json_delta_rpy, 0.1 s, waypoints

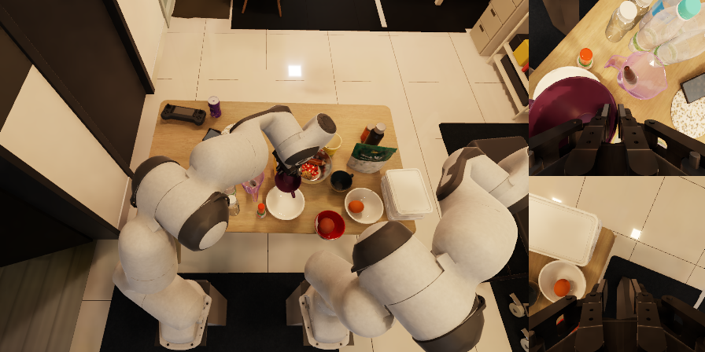R 242 -635 364, 1 -1 -100, -93 -37 0, 26. L 440 -93 260, 6 33 -94, 78 58 25, 9. Camera -97 -11 1257, 45 -2 -89, 0 -100 2

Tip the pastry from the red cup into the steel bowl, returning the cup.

{"right": {"position": {"x": 0.6, "y": -0.7, "z": 0.4}}, "left": {"position": {"x": -32.1, "y": 54.7, "z": 2.8}, "rotation": {"roll": -1.5, "pitch": 3.4, "yaw": 7.7}, "grip": 0.00}}
